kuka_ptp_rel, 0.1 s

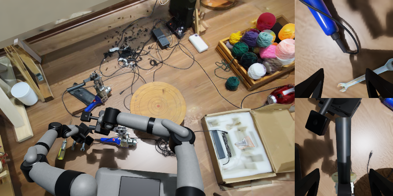R joints -68 -4 -72 -85 52 64 -15, 374 207 313, 4 36 -93, 100 -9 1, 59. L joints -34 57 -58 -63 -28 -42 -35, 375 324 91, 0 -35 -94, -82 53 -20, 52. Camera 61 -25 1324, 43 1 -90, 6 -100 1

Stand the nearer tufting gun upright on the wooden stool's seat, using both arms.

R: PTP_REL {A1 0.63, A2 -0.73, A3 -0.45, A4 1.08, A5 -0.57, A6 -0.49, A7 0.01}
R: GRIP(60.3)
L: PTP_REL {A1 1.30, A2 0.09, A3 0.92, A4 -0.35, A5 6.26, A6 1.84, A7 -3.41}
L: GRIP(53.6)
